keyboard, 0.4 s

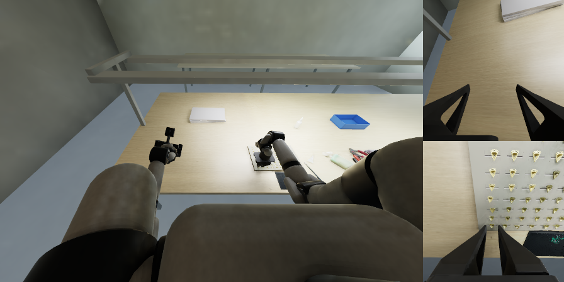R 296 644 422, 1 100 1, 100 -1 3, 22. L -228 536 471, -12 66 74, 98 22 -3, 89. Base. Camera 679, 0 72 70, 100 -1 0

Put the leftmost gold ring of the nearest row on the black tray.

R> f5 s2 L> x1
